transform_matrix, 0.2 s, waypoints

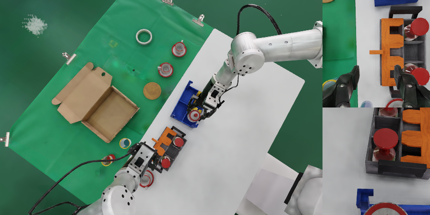R 311 -75 104, -4 50 -87, 100 8 0, 58. L 405 167 169, -1 -34 -94, -100 1 0, 53. Camera 402 84 886, 8 -13 -99, -83 -55 0
right matrix: -0.075 0.996 -0.040 0.311 0.864 0.085 0.496 -0.075 0.498 0.003 -0.867 0.104; gripper: 0.058
left matrix: -0.011 -1.000 -0.006 0.405 -0.940 0.012 -0.341 0.167 0.341 0.002 -0.940 0.169; gripper: 0.053

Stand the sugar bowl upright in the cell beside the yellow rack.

right matrix: -0.075 0.996 -0.038 0.311 0.864 0.084 0.497 -0.074 0.498 0.005 -0.867 0.083; gripper: 0.043
left matrix: -0.012 -1.000 -0.006 0.405 -0.940 0.013 -0.341 0.167 0.341 0.002 -0.940 0.170; gripper: 0.055
